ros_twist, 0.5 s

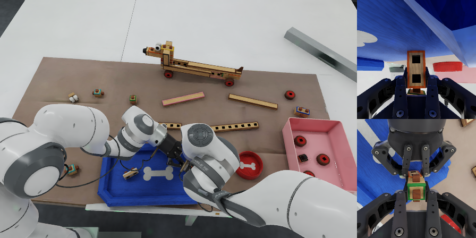R 335 -49 94, 17 2 -99, 87 -47 14, 32. L 337 -51 45, -40 -78 -49, 89 -46 1, 32. Camera 0 -1 975, 51 1 -86, 6 -100 2

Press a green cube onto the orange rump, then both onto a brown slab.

right_twist: {linear: {x: 0.004, y: 0.001, z: -0.004}, angular: {x: -0.07, y: 0.21, z: 0.01}}
right_gripper: {position: 0.000}
left_twist: {linear: {x: 0.001, y: 0.000, z: 0.000}, angular: {x: 0.00, y: 0.00, z: 0.00}}
left_gripper: {position: 0.000}
